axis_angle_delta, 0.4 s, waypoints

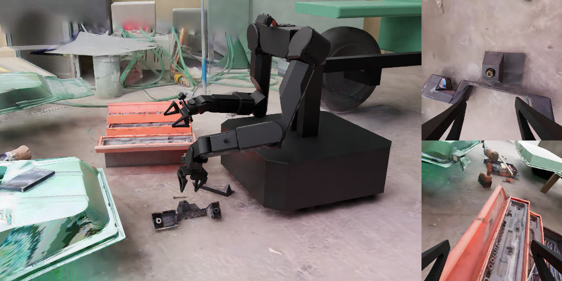R 444 -230 308, 93 0 -36, 12 -95 29, 99. L 465 115 116, 21 -11 -97, -97 -13 -19, 61. Camera 943 1687 925, -32 -88 -34, -94 34 0

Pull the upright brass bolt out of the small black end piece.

left position: 1.5 -2.2 -7.6; rotation: 0.15 -0.26 -0.95 1.6; gripper: 6.0
